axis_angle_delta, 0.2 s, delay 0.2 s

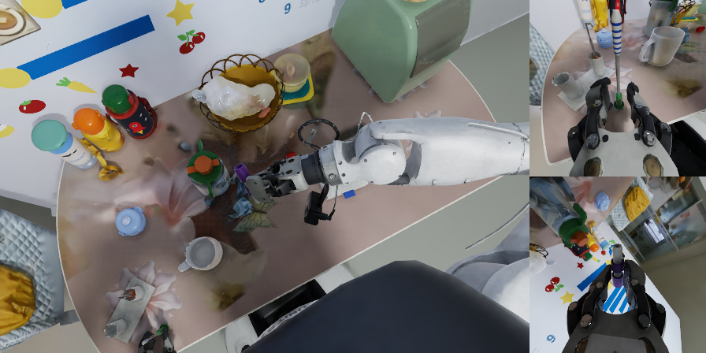R 349 -79 294, 36 84 -41, -56 54 63, 20. L 210 294 62, 92 -34 -21, -34 -94 0, 27. Camera 213 -20 914, 22 -14 -97, -54 -84 0

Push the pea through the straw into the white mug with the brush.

right position: 0.0 0.0 0.0; rotation: 0.02 0.99 -0.14 0.1; gripper: 0.0
left position: 0.0 0.0 -1.2; rotation: 0.69 0.47 0.55 0.2; gripper: 2.7
